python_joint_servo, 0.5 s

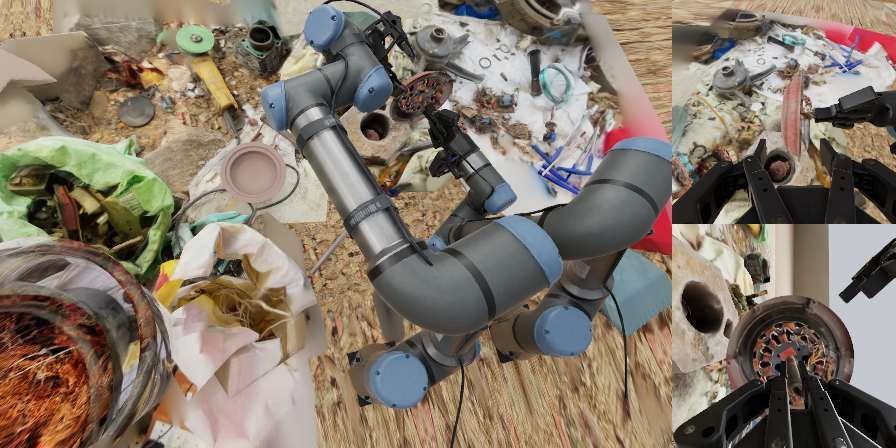R joints -57 -120 -132 65 72 -87, 620 -60 203, 96 27 -12, 12 1 99, 15. L joints -76 -109 -78 -87 46 91, 670 47 291, 11 -69 -72, -98 -21 5, 63. Camera 143 426 1051, 25 -18 -95, -24 -96 12
right.servo_j([-0.989, -2.103, -2.296, 1.127, 1.263, -1.525])
right.gripper.move(0.015)
left.servo_j([-1.333, -1.903, -1.365, -1.517, 0.803, 1.592])
left.gripper.move(0.063)

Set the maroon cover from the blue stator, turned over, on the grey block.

right.servo_j([-0.990, -2.099, -2.296, 1.129, 1.265, -1.526])
right.gripper.move(0.000)
left.servo_j([-1.333, -1.901, -1.365, -1.517, 0.803, 1.591])
